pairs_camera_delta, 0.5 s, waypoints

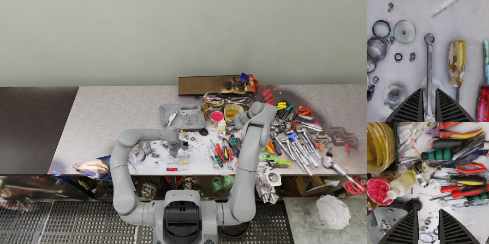R 318 47 1399, -33 36 87, 4 93 -36, 36. L -58 252 1508, 2 53 85, 2 85 -53, 21. Camera 1429, -2 -53 -84

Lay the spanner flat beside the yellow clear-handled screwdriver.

R: position x=+0 y=+0 z=+0 grip=+1 | L: position x=+3 y=-3 z=+5 rotation rx=+0.0 ry=+0.5 rz=+0.8 grip=-21
